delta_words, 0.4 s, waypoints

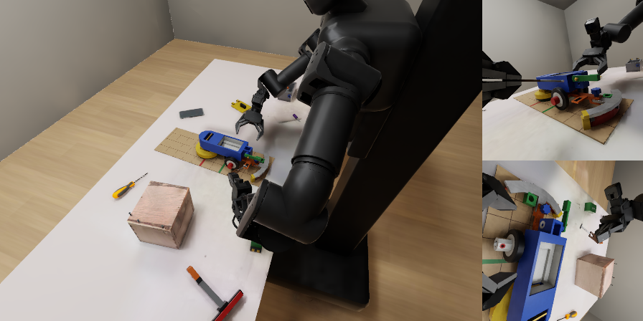R 27 756 856, -32 56 -77, -95 -16 28, 91. L -31 719 592, -35 18 92, -12 97 -23, 3. Camera 851, 0 73 68, 100 0 0

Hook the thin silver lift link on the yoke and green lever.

R left 11 down 21 away 9 tipnear 9 cw 7 tipright 9 open 1 L right 2 up 7 away 20 tipnear 2 cw 10 tipleft 14 close 3
